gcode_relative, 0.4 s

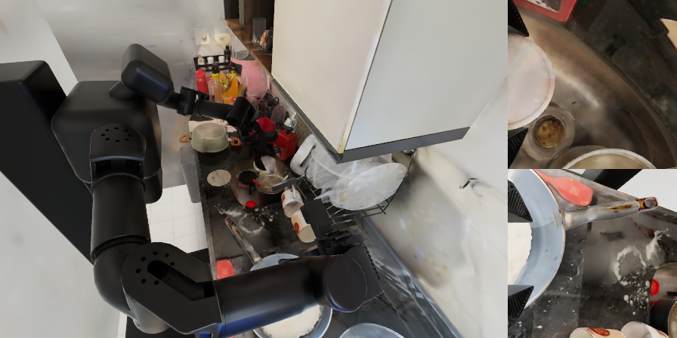R 369 -396 204, -19 48 -85, 98 17 -13, 63. L 511 219 3, 36 -21 -91, -71 -69 -12, 87. Camera 181 -679 837, 20 72 -67, 96 -27 0

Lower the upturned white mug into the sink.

T1 G91 G1 X0.0 Y0.0 Z0.0 A0.0 B0.0 C0.0 S63.6
T2 G91 G1 X0.5 Y-0.9 Z-10.6 A0.0 B0.0 C0.0 S64.9
